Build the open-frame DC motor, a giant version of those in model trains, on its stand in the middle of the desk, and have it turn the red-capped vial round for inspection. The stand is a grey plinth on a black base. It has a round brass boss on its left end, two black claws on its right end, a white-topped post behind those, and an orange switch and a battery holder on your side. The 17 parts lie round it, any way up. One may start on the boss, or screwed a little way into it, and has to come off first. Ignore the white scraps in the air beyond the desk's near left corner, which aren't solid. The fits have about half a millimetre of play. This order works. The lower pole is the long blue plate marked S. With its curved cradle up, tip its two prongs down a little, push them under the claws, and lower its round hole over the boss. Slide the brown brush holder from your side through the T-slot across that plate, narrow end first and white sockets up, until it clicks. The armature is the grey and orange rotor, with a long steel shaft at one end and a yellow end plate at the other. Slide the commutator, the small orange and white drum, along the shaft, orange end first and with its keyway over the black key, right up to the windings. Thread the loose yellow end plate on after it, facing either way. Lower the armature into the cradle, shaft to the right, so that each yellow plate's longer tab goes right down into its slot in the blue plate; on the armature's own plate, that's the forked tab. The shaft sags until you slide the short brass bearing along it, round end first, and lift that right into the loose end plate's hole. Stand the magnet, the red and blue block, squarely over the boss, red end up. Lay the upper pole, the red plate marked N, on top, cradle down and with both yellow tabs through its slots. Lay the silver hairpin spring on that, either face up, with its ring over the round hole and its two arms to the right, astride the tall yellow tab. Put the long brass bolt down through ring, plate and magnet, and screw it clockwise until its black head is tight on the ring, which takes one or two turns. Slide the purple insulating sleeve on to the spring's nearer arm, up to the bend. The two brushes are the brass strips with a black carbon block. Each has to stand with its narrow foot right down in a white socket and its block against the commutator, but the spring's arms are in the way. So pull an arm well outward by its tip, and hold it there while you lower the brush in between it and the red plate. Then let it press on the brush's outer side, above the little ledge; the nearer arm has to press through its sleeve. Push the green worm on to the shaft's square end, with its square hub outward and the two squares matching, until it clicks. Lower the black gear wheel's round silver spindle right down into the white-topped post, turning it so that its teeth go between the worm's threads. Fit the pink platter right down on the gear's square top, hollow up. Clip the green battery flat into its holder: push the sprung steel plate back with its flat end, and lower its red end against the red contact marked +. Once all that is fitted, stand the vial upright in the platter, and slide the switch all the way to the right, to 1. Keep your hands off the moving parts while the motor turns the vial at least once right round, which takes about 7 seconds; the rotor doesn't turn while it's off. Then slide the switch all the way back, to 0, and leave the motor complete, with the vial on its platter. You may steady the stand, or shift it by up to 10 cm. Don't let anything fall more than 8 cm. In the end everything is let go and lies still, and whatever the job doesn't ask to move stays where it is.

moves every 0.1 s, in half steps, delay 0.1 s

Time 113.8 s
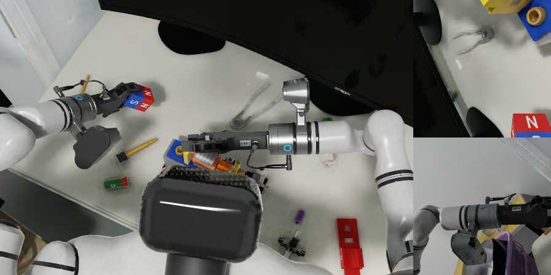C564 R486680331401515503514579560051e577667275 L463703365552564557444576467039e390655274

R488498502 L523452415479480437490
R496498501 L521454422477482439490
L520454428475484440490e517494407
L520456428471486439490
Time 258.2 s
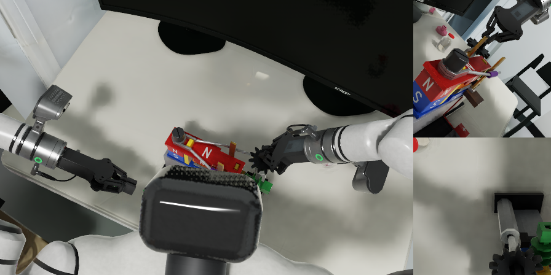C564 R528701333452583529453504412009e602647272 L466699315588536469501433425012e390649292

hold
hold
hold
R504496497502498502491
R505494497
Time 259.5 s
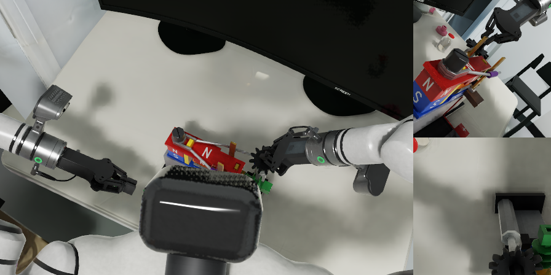C564 R528703333451582530454505411009e602648270 L466699315588536469501433425012e390649292

R500504500
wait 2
R500510500
R500518500
R500512500
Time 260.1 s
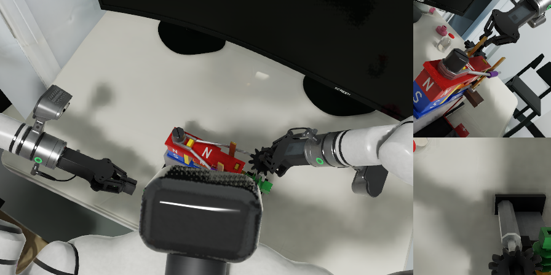C564 R528705333451582530454505411009e602649269 L466699315588536469501433425012e390649292

R500510500
R500512500
R500514500
R500512500
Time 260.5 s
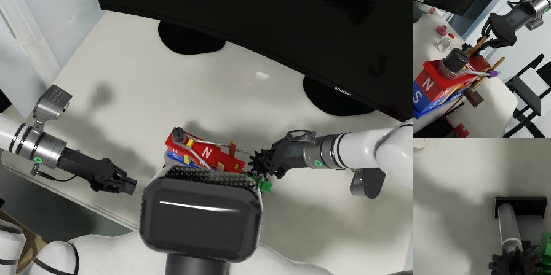C564 R528707333451582530454505411009e601650268 L466699315588536469501433425012e390649292

R500512500
R500514500
R500510500
hold
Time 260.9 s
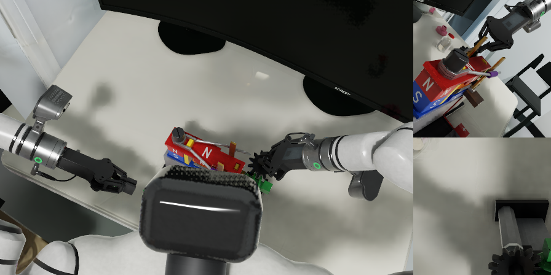C564 R528709333451582530454505411009e601651267 L466699315588536469501433425012e390649292

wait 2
R502502500500500502514
R502502500500500502507
R502502500500502500505
R501504496
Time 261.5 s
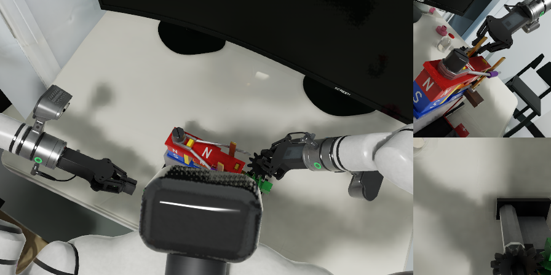C564 R528708333450581531454505412016e601651267 L466699315588536469501433425012e390649292

R502504498
R502504498
R502502498
R502502498
R502502498
R502502498
R502502498
R502502498
R502502498
R502502498
R502502498
R502502498
R502502498
R502502498
R502502498
R507492494
R514482491
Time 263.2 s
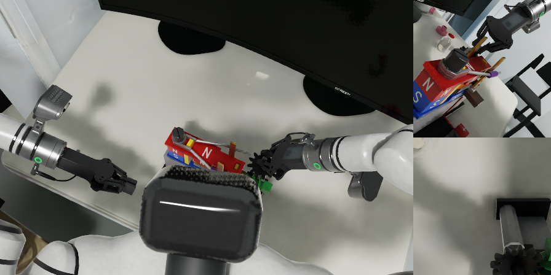C564 R528708333451582530454505411016e601650266 L466699315588536469501433425012e390649292

R539468492500504500500
R560460494498506498500
R590486510491530494500
R608510527486554493500
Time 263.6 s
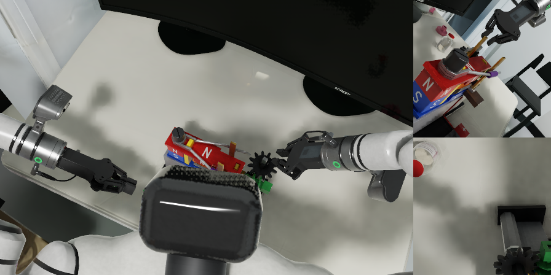C564 R539703332455583532445502416016e605646263 L466699315588536469501433425012e390649292

R615526533488562490512
R612530538490562492512
R610532538492560493518
R606534539495562495512
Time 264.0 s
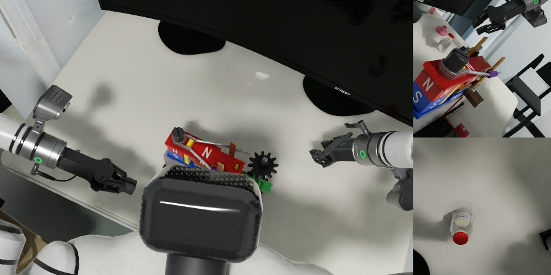C564 R563710339476589540414499449030e606646260 L466699315588536469501433425012e390649292

R602536540499562496517
R600536540502560498512
R598538541506560499517
R597538543508562500511
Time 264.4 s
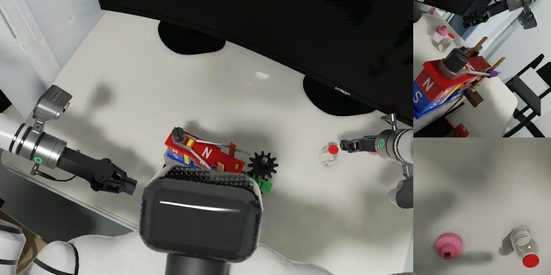C564 R585718347498589546400501493050e603651259 L466699315588536469501433425012e390649292

R586542539510552500508
R576542539510542500500
R545534529506524501500
R519524523504506501500
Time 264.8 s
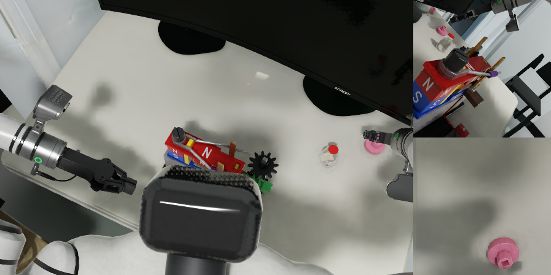C564 R602727353513587548403501525058e598656260 L466699315588536469501433425012e390649292

R503508516
R498500509
R495496507
R495496507
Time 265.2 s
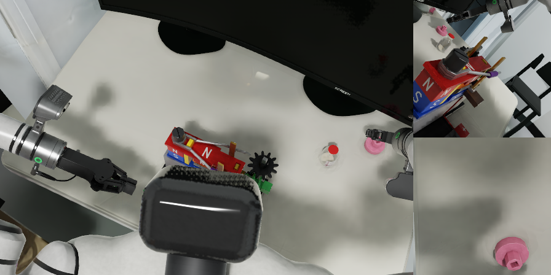C564 R602729355513587548403501524058e597657261 L466699315588536469501433425012e390649292

R497496505
R497496505
R497496505
hold
hold
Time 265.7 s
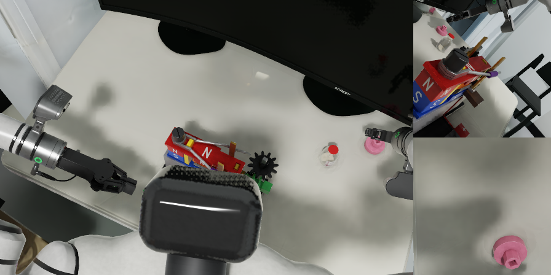C564 R602728355513586549403500524058e597658261 L466699315588536469501433425012e390649292

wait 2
R499520494
R498540488
R499536486
R498530492500498500500
R501532494
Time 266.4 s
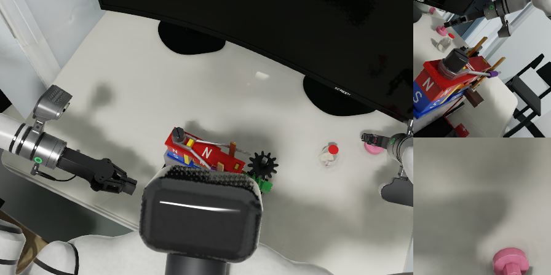C564 R601734354512586550403500523058e595659260 L466699315588536469501433425012e390649292

R500532488
R502524498
R503520504
R501516506
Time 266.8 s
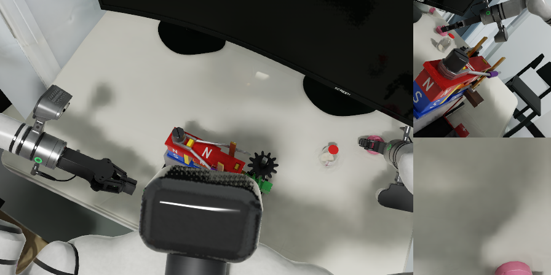C564 R602739353512586550403500524058e594661259 L466699315588536469501433425012e390649292

R499510504
R501508504
R503510504
R501512506
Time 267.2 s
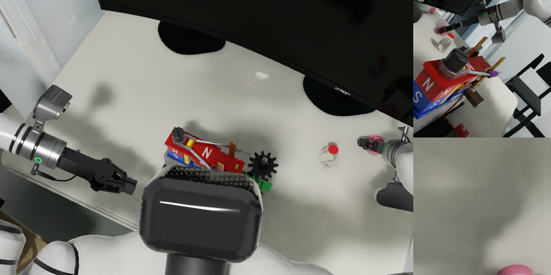C564 R602741355512586550403500524058e593661261 L466699315588536469501433425012e390649292

R501512506
R499510506
R498506502
hold
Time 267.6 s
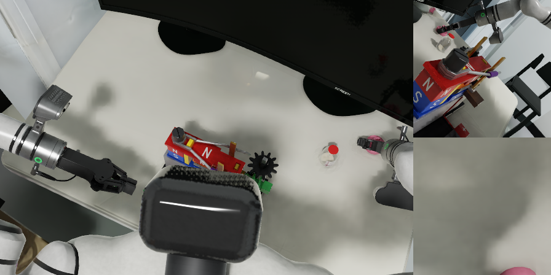C564 R602743356512586550403500524058e593662262 L466699315588536469501433425012e390649292

hold
hold
R500502498500498500460
R500502498500498500460
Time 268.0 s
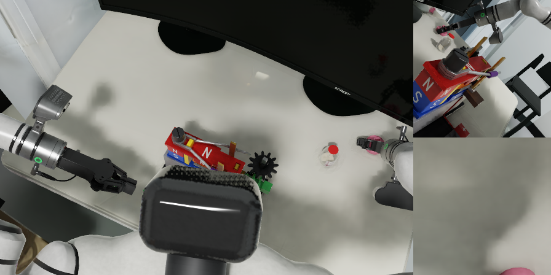C564 R602743356512586550403500523046e592662262 L466699315588536469501433425012e390649292

R502502498500500500460
R504500497498500498460
R504500497498500498460
R504500497
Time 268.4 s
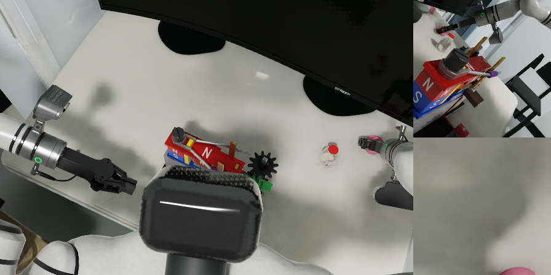C564 R602743356512586550403500523046e593662262 L466699315588536469501433425012e390649292

hold
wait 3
R500486500 L510490500498498498505
R500470500 L523480501495498497505
R478440494506506509490 L553464507494496493517
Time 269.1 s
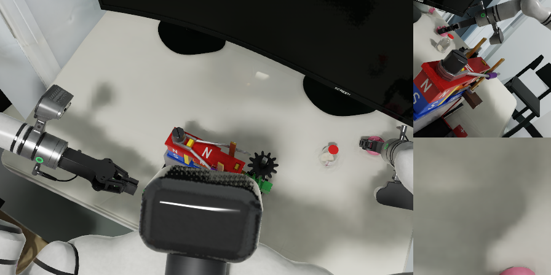C564 R602740355512586549403501522046e593661260 L468697315588535469501432427016e390650292

R458420482510510516490 L580452512494494491514
R432420467516520536490 L603448513493494487522
R418426460521530553490 L613452515491496488515
R409434454519534561490 L621464514489496488522
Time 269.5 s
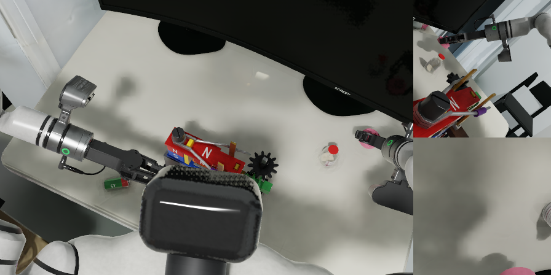C564 R589723350499581558410474534046e593661250 L487688318592527471500427432041e394653293

R405438454515532564490 L625472513491496488515
R405438456512528567490 L619488510492496489511
R408438458510528567490 L610496510491498488500
R408438460508526568490 L577504506492498489500e560536512
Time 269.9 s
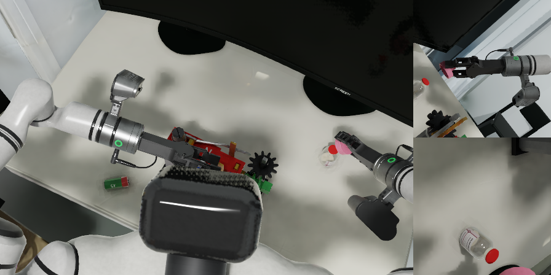C564 R569710341476570568441435547046e586665234 L510685321594518473496423437057e404659298

R406438460504524571490 L549506502492498493500
R410438461501522571490 L522504499495498497500
R413438463499518572490 L508500498
R419440466494514571490
